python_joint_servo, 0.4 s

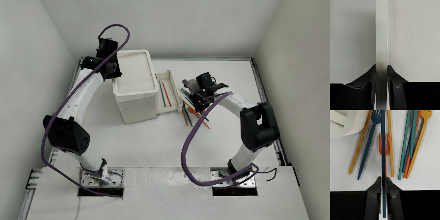R joints 22 97 65 -33 -7 -15, 335 -158 76, 32 25 -91, 63 -78 1, 4. L joints -14 94 96 -50 -20 -20, 415 254 262, 69 18 -70, 25 -97 0, 15. Camera -175 12 950, 50 0 -87, 1 -100 0
right.servo_j([0.386, 1.701, 1.140, -0.579, -0.124, -0.270])
right.gripper.move(0.004)
left.servo_j([-0.243, 1.635, 1.676, -0.878, -0.355, -0.350])
left.gripper.move(0.015)

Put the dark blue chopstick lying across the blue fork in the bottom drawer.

right.servo_j([0.386, 1.694, 1.161, -0.588, -0.129, -0.270])
right.gripper.move(0.000)
left.servo_j([-0.239, 1.655, 1.687, -0.893, -0.348, -0.358])
left.gripper.move(0.000)
